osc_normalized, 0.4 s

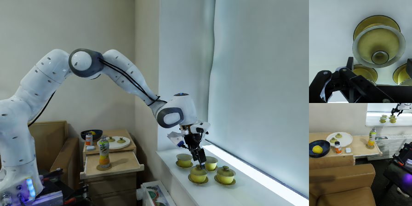R 561 -501 160, 20 -18 -96, 66 75 0, 79. Camera -204 -847 558, 77 62 -13, 62 -78 -1

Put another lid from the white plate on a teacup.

[0.132, 0.506, 0.077, -0.005, -0.016, 0.132, -1.00]
